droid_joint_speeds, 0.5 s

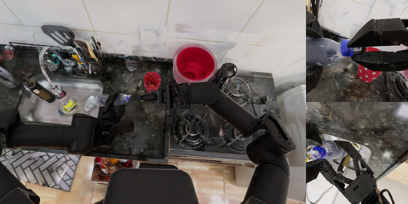R joints -61 -37 71 -91 54 -44 8, 425 92 291, 4 88 -48, -33 47 82, 28. L joints -76 61 -110 -140 55 51 60, 440 156 245, 88 -14 -46, -48 -39 -79, 54. Camera 153 8 1036, 34 -2 -94, 7 -100 4

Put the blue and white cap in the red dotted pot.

[-0.09, -0.16, 0.20, -0.44, 2.01, 0.54, -1.05, 1.00, 0.00, 0.01, -0.01, 0.00, -0.01, 0.00, -0.01, 0.86]
